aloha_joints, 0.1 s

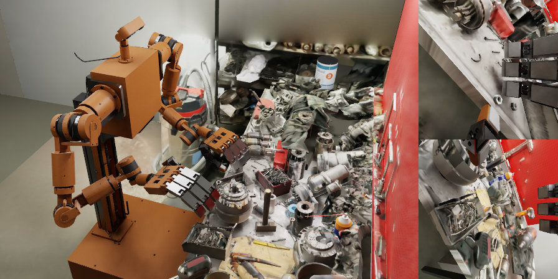R joints 102 -63 -130 -117 -88 70 101, 465 -356 209, 55 25 -80, -37 93 3, 114, tips -129 -32 146, -226 -161 109, -205 -195 105, -176 -220 91. L joints -75 -90 -64 94 -147 -28 -4, 452 75 12, 28 12 -95, 94 16 30, 39, tips -134 63 126, -134 107 126, -110 133 125, -86 157 114. Camera 915 -1471 1281, -28 78 -56, 94 34 0
[-1.301, -1.563, -1.125, 1.636, -2.560, -0.489, -0.066, 0.32, -0.134, 0.063, 0.126, -0.134, 0.107, 0.126, -0.110, 0.133, 0.125, -0.086, 0.157, 0.114, 1.774, -1.094, -2.270, -2.042, -1.535, 1.215, 1.760, 1.00, -0.129, -0.032, 0.146, -0.226, -0.161, 0.109, -0.205, -0.195, 0.105, -0.176, -0.220, 0.091]

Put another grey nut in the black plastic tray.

[-1.301, -1.565, -1.126, 1.630, -2.561, -0.494, -0.065, 0.23, -0.134, 0.064, 0.125, -0.126, 0.098, 0.123, -0.101, 0.124, 0.123, -0.077, 0.148, 0.112, 1.774, -1.094, -2.270, -2.042, -1.535, 1.215, 1.760, 1.00, -0.130, -0.032, 0.146, -0.225, -0.161, 0.110, -0.204, -0.194, 0.105, -0.176, -0.220, 0.091]
